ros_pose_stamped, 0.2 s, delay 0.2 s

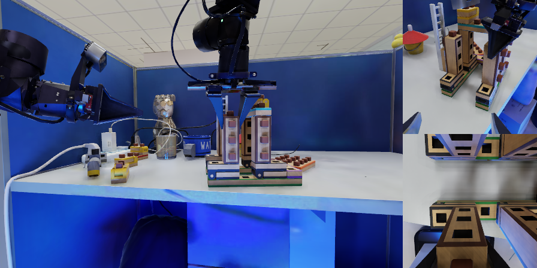R 328 -80 129, 25 1 -97, 2 -100 0, 32. L 301 109 152, 45 -88 -14, -89 -46 1, 56. Camera -54 -23 124, 100 1 -4, 1 -100 -1
right_pose: {position: {x: 0.3281, y: -0.0802, z: 0.1292}, orientation: {x: -0.992, y: -0.012, z: -0.126, w: 0.002}}
right_gripper: {position: 0.0315}
left_pose: {position: {x: 0.3014, y: 0.1090, z: 0.1516}, orientation: {x: 0.645, y: -0.391, z: 0.559, w: 0.345}}
left_gripper: {position: 0.0556}

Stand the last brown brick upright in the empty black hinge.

right_pose: {position: {x: 0.3268, y: -0.0812, z: 0.1276}, orientation: {x: -0.992, y: -0.012, z: -0.122, w: -0.002}}
right_gripper: {position: 0.0206}
left_pose: {position: {x: 0.3015, y: 0.1090, z: 0.1518}, orientation: {x: 0.646, y: -0.390, z: 0.559, w: 0.344}}
left_gripper: {position: 0.0566}
